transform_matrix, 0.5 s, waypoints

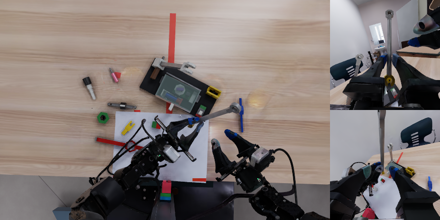R 229 -126 224, 80 60 -5, 50 -71 -50, 45. L 265 -70 193, 59 -72 35, -69 -68 -25, 12. Camera 222 20 1209, 7 0 -100, 4 -100 0
right matrix: 0.335 0.500 0.798 0.229 -0.377 -0.705 0.600 -0.126 0.863 -0.502 -0.048 0.224; gripper: 0.045
left matrix: -0.422 -0.685 0.593 0.265 0.091 -0.683 -0.724 -0.070 0.902 -0.251 0.351 0.193; gripper: 0.012

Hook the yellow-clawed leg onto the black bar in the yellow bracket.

right matrix: 0.330 0.506 0.797 0.235 -0.383 -0.700 0.603 -0.119 0.863 -0.504 -0.037 0.224
left matrix: -0.422 -0.687 0.592 0.265 0.092 -0.682 -0.726 -0.070 0.902 -0.251 0.351 0.193; gripper: 0.000
